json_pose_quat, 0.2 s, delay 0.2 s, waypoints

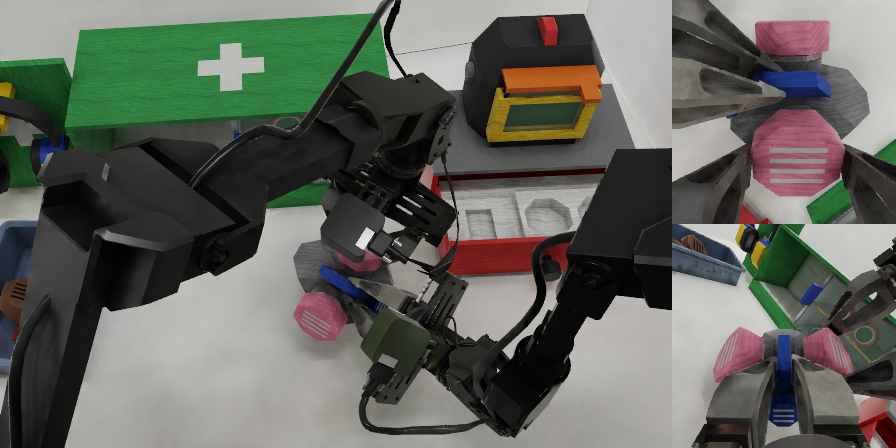R 278 10 113, 74 62 -25, 64 -55 54, 12. L 327 -5 137, -7 23 -97, 60 78 15, 56. Camera -104 59 826, 55 -4 -83, -7 -100 0
{"right": {"position": [0.278, 0.010, 0.113], "rotation": [0.031, -0.632, -0.475, -0.611], "gripper": 0.012}, "left": {"position": [0.327, -0.005, 0.137], "rotation": [0.068, -0.313, -0.942, -0.100], "gripper": 0.056}}

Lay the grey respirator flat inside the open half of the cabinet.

{"right": {"position": [0.278, 0.011, 0.115], "rotation": [0.035, -0.629, -0.476, -0.613], "gripper": 0.000}, "left": {"position": [0.328, -0.005, 0.134], "rotation": [0.070, -0.308, -0.943, -0.102], "gripper": 0.070}}
